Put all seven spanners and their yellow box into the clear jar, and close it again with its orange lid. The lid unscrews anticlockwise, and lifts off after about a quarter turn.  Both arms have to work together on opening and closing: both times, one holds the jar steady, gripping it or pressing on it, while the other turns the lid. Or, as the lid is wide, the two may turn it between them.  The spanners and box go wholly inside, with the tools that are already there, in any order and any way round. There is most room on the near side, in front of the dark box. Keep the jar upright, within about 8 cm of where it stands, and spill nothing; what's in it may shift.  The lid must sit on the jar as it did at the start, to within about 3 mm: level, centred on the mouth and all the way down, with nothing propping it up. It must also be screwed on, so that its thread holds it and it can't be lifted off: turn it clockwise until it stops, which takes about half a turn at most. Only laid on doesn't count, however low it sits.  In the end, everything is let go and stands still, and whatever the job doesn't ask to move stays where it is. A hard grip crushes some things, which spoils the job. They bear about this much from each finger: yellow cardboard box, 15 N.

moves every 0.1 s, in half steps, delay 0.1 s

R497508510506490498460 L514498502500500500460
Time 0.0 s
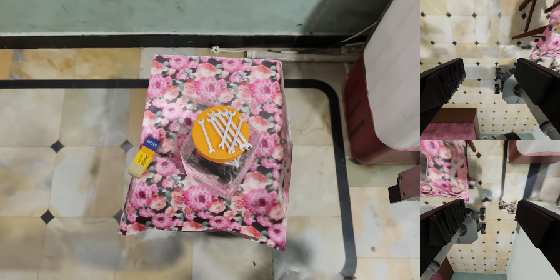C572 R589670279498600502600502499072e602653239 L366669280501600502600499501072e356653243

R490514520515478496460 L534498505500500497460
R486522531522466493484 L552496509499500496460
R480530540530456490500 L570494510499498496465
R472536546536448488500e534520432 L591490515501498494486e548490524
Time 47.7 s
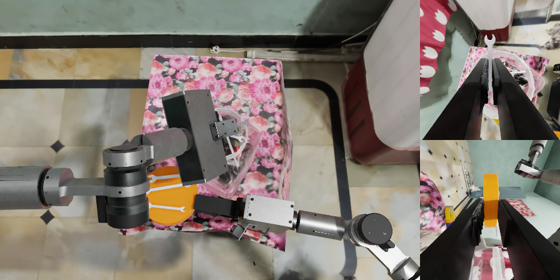C572 R489676276402502518498400501019e610662211 L505668312545579541521535409005e401615270

L491538504507520510500
L492534503507528512500
L495528504508534517500
L498528504508540524500
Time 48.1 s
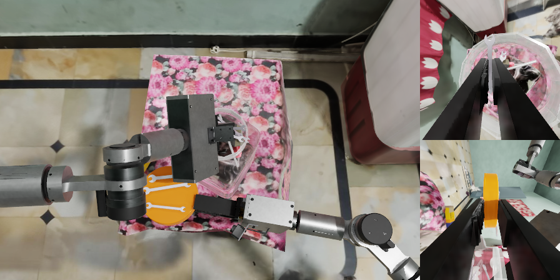C572 R489676276402502518498400501019e610662211 L504674314547579539506541409005e399617270

L502524503505538526500
L505518506505534526500
L508516507504530525500
L508514507502526523500
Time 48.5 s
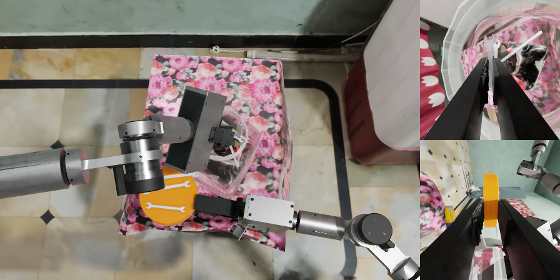C572 R489676276402502518498400501019e610662211 L503680315540587530471543414005e405612270

L506512508502520516500
L508510504501518512500
L504508502500512507500
L503504500501506504500
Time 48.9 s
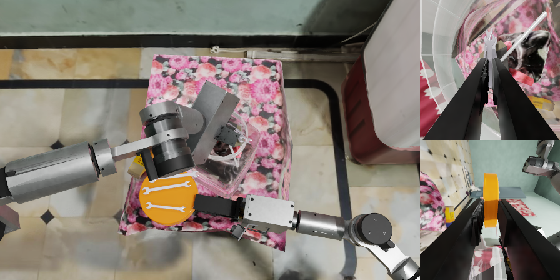C572 R489676276402502518498400501019e610662211 L504684316532591525450538422005e417609265

hold
hold
hold
hold
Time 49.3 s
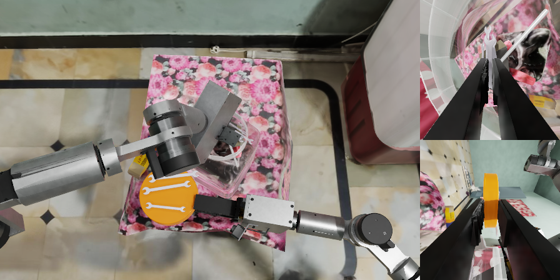C572 R489676276402502518498400501019e610662211 L504684317531592525448538423005e419608264

L501500502500500500507
L500500500500500500507
hold
hold
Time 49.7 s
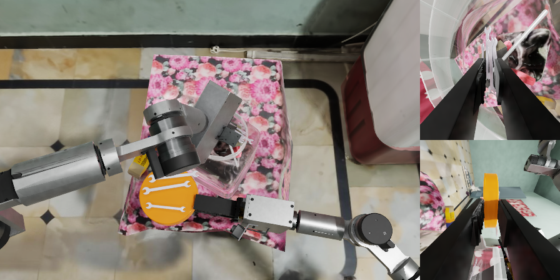C572 R489676276402502518498400501019e610662211 L504684317531592525448538423011e419608264

hold
hold
L502492499
L500486497
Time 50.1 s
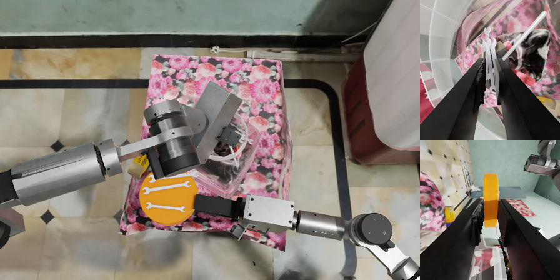C572 R489676276402502518498400501019e610662211 L505684316531592525448538423011e419608264

L498470494
L499456488
L496440491
L496432491
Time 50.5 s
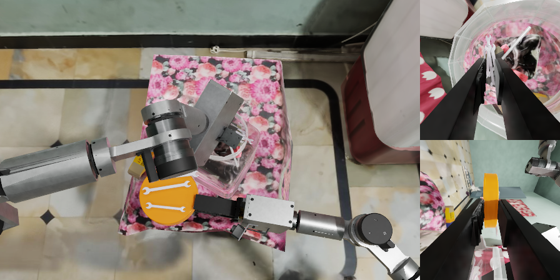C572 R489676276402502518498400501019e610662211 L504677314530592524447537424011e417605266

L487430482498496501500
L478432471495494504500
L464452452490486507540
L453474433486476511540
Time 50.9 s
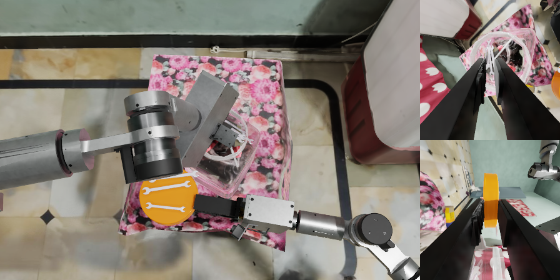C572 R489676276402502518498400501019e610662211 L500663308527594523450534420024e413598270

L446488421482472513519
L439498415479470516500
L438502414479470516500
L438502414479470516500
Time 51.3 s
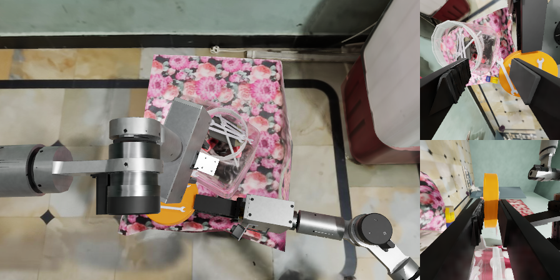C572 R489676276402502517498400501019e610662211 L487662291512598514467517407056e409596272

L449508425482474513500e490526500
L455514436486478511500e492534499
L474522459489486506500
L489528478495494504500
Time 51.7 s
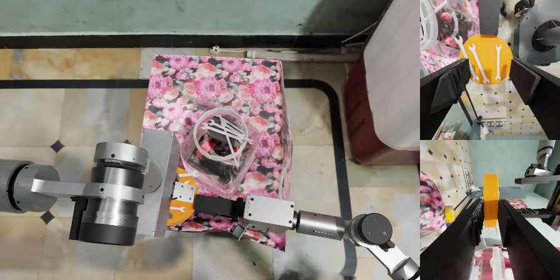C572 R489676276402502517498400501019e610662211 L476664276501600502485503401056e406600272

L494522492
L499514498
L500508500
hold
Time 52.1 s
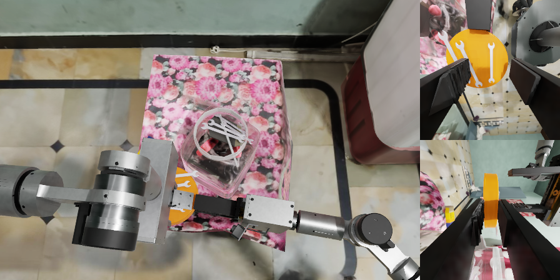C572 R489676276402502517498400501019e610662211 L476667274500600501487501401056e406603272

hold
hold
L500502500499500498460
L500504500500500500460
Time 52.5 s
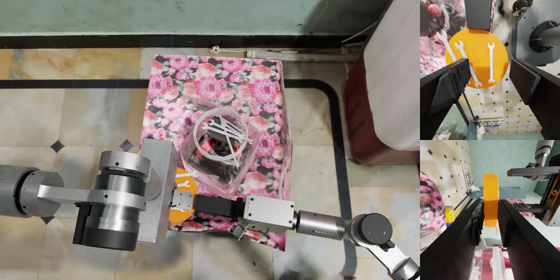C572 R489676276402502517498400501019e610662211 L475668274500600501487501401056e406603272

L500508497500500500483
L500512497500498500495
L500516497
L502516499
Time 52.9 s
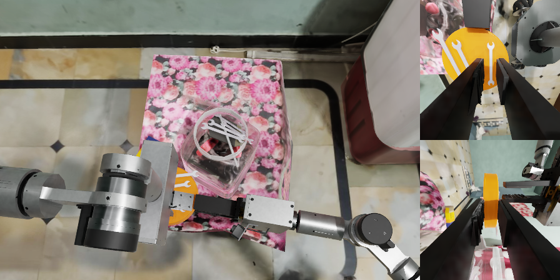C572 R489676276402502517498400501019e610662211 L475670274500600501488501401017e406604272

L500514500
L500514500
L500512500
L499510498
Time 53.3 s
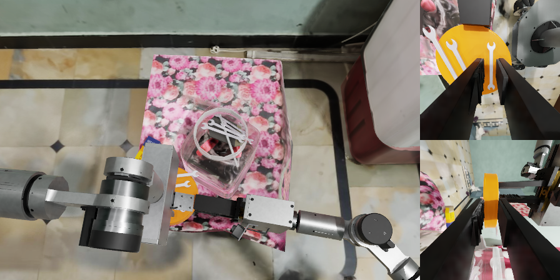C572 R489676276402502517498400501019e610662211 L475672274500600501488501401016e405606271

L499506498
L500502500
hold
hold
L500500500499500498490
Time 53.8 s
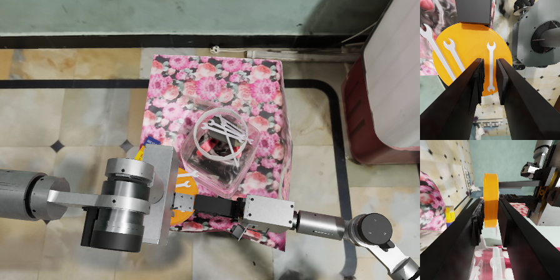C572 R489676276402502517498400501019e610662211 L475673274500600501488501401016e405606271

L498500501499500498490
hold
hold
hold
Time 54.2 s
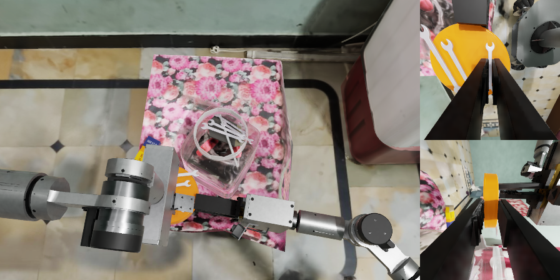C572 R489676277402502518498400501019e610662211 L476673274500600500488500401004e405606271

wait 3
L500496500
L500494500
L500482500
L500470500
L503472500
L503478500
L500490500
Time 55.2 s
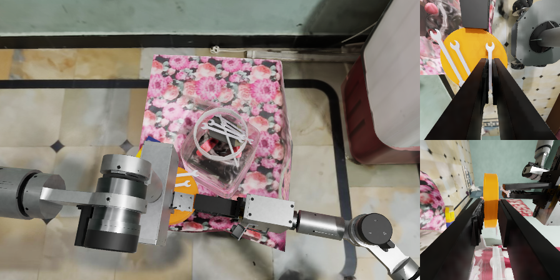C572 R489676277402502518498400501019e610662211 L476669274500600501487501401004e406604272

hold
hold
hold
L508492511505496496500
L518488524507494492500
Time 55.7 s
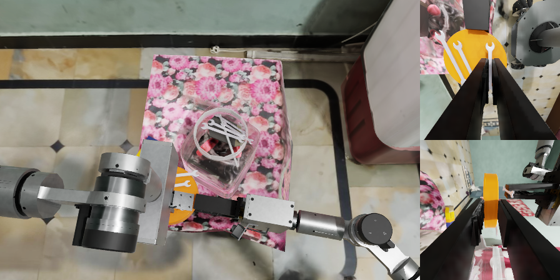C572 R489676277402502518498400501019e610662211 L476668274501600501488501401004e406603272

L532478546514490482500
L546470565520486473500
L554474579523486470500
L558480584523484470500
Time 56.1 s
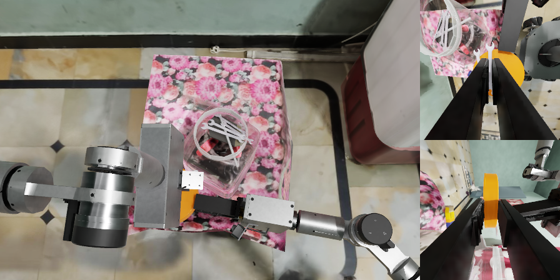C572 R489676277402502518498400501019e610662211 L485663285516598513498514401004e403603273

L561494589523484470500
L561508592523484470500e503540490
L553520581521486474500e505548486
L547530570516488478500
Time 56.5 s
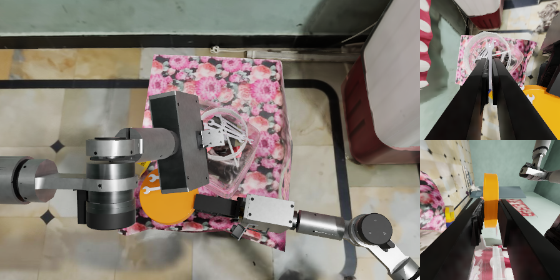C572 R489676277402502518498400501019e610662211 L497661306535588534515530406004e402607272

L530538547512494486500
L513544530509500496500
L502542513507508502500
L496540505506514508500
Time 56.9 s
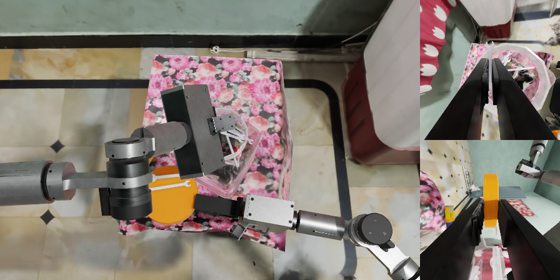C572 R489676277402502518498400501019e610662211 L503667315541581542521536409004e402614270

L496534505505518514500
L498528504505522516500
L501526504503526518500
L502524506503528520500
